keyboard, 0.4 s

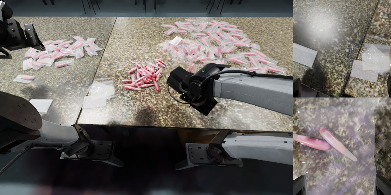R 214 450 275, 40 84 37, 71 -2 -70, 76. L -393 234 338, -17 87 47, 93 -1 36, 98. Camera 548, -1 83 55, 100 2 0

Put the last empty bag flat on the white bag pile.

R> d1 x4
